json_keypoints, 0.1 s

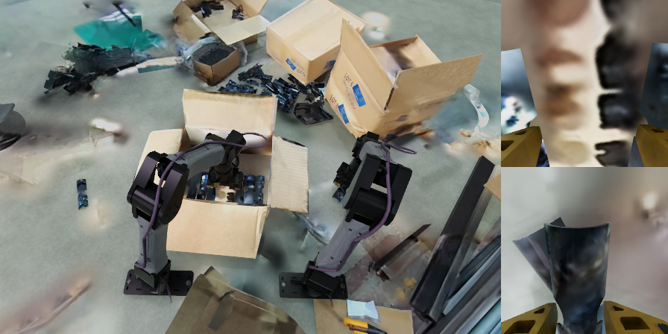R 331 -380 22, -1 0 -100, -58 -82 1, 32. L 326 50 25, 0 -1 -100, -8 -100 1, 67. Camera -90 -34 869, 51 0 -86, 2 -100 1
{"right": {"points": [331.8, -379.7, 141.7, 346.0, -358.9, 21.5, 316.2, -401.2, 21.8]}, "left": {"points": [325.1, 51.0, 144.5, 322.2, 6.6, 25.0, 329.0, 92.8, 24.1]}}

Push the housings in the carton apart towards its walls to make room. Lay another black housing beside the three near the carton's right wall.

{"right": {"points": [331.8, -379.7, 141.7, 342.8, -363.5, 21.6, 319.3, -396.7, 21.8]}, "left": {"points": [323.9, 51.3, 140.1, 319.5, -1.8, 20.0, 328.1, 104.6, 20.1]}}
